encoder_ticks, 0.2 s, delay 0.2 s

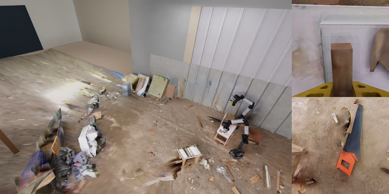R joints -13 78 98 -84 -6 -11, 275 -314 305, 46 -1 -89, -2 -100 0, 94. L joints -2 109 75 -56 0 -72, 340 252 43, 0 0 -100, 94 -34 0, 15. Camera 1019 2453 2089, 32 -75 -58, -92 -39 0
1898,2931,3165,1096,1985,1922,94,2026,3284,2898,1408,2049,1230,15

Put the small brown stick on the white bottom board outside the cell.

1898,2931,3165,1096,1985,1922,94,2026,3292,2885,1436,2049,1238,27
